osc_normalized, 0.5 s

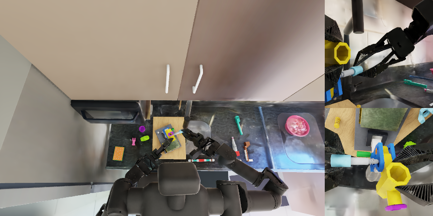R 395 -94 166, 56 64 -52, 48 26 84, 24. L 330 -15 212, 70 -71 1, 2 0 -100, 40. Camera 77 58 1347, 39 -1 -92, 0 -100 1

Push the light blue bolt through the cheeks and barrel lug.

[-0.026, 0.053, 0.010, 0.038, -0.079, -0.002, 1.00, 0.001, 0.002, 0.000, 0.000, 0.000, 0.000, 1.00]
